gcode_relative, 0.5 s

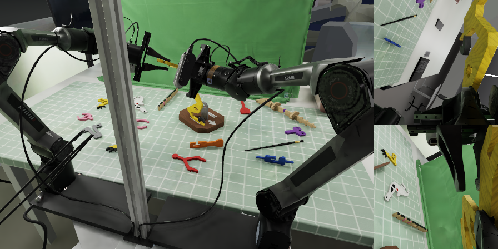R 253 5 297, 56 82 -11, 42 -17 89, 8. L 272 66 296, 33 -89 -32, 43 -16 89, 19. Camera -390 -207 531, 81 25 -54, 29 -96 0

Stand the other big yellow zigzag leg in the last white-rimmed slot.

T1 G91 G1 X55.5 Y-15.1 Z69.6 A14.1 B8.6 C-9.6 S0.0
T2 G91 G1 X0.0 Y0.0 Z0.0 A0.0 B0.0 C0.0 S20.7
